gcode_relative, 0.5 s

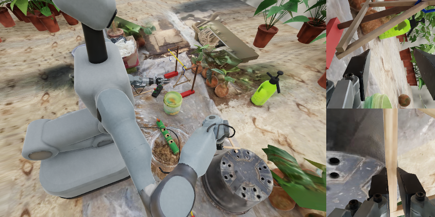R 488 -386 351, 43 -8 -90, 48 86 15, 11. L 469 364 215, 97 -23 -12, 5 -29 96, 46. Camera 61 -565 1149, 21 56 -80, 94 -35 0

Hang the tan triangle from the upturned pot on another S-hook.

T1 G91 G1 X10.5 Y139.8 Z-6.5 A-7.3 B-12.4 C31.4 S0.0
T2 G91 G1 X-32.2 Y-98.1 Z101.0 A22.5 B11.3 C-29.9 S40.7
